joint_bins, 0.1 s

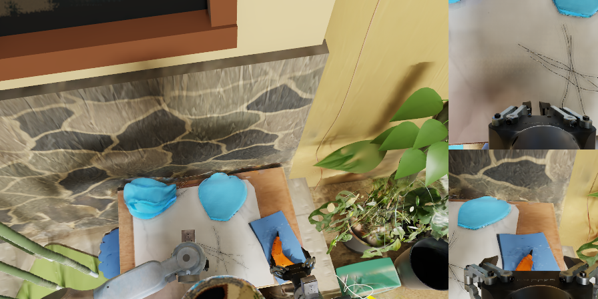R joints -112 78 32 124 7 -15 -2, 295 -222 108, 80 10 -59, 13 -99 1, 103. L joints 33 -53 40 -117 -120 21 -87, 275 81 66, 11 -1 -99, -2 -100 1, 15. Camera 22 -5 1384, 47 -3 -88, -9 -100 -1

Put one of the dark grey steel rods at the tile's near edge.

128 128 128 128 128 128 128 255 122 120 132 136 122 121 128 34
